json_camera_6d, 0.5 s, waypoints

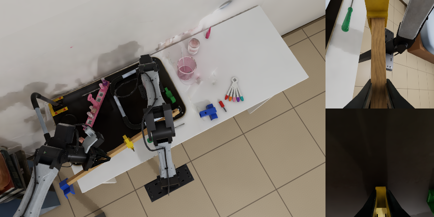R -48 -57 1275, 4 36 93, 94 -34 9, 12. L -213 182 1026, 80 18 58, 44 48 -76, 16. Camera 1249, 0 -26 -97
{"right": {"position": [-0.048, -0.057, 1.275], "rotation": [-0.350, -0.870, 0.348, 0.936, -0.339, 0.094], "gripper": 0.012}, "left": {"position": [-0.213, 0.182, 1.026], "rotation": [0.412, -0.861, -0.299, 0.441, 0.476, -0.761], "gripper": 0.016}}

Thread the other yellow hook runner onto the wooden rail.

{"right": {"position": [-0.027, -0.098, 1.224], "rotation": [-0.385, -0.901, 0.200, 0.922, -0.369, 0.115], "gripper": 0.008}, "left": {"position": [-0.213, 0.183, 1.026], "rotation": [0.412, -0.860, -0.301, 0.439, 0.477, -0.762], "gripper": 0.000}}
